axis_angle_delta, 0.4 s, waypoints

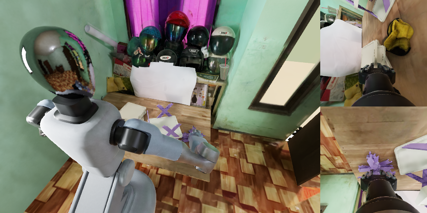R 535 -467 72, 58 1 -81, 1 100 2, 31. L 564 243 81, 82 -29 -48, -49 6 -87, 17. Camera -278 -390 1134, 72 21 -66, 28 -96 0

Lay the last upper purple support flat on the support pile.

right position: -0.2 -0.5 -2.0; rotation: -0.68 0.42 -0.60 0.5; gripper: 0.0
left position: -0.2 0.2 -0.2; rotation: 0.97 -0.24 0.00 0.2; gripper: 0.0
